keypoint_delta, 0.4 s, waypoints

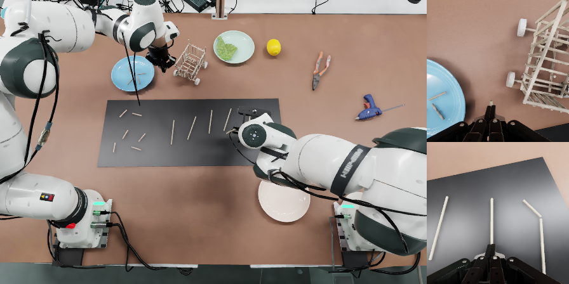R 145 998 428, 8 90 42, 98 0 -20, 3. L -218 934 701, -1 100 0, 97 1 -22, 3. Camera 1017, 0 93 36, 100 0 0

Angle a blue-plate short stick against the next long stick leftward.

R499499500505501499496501500 L649485404498499507506500491
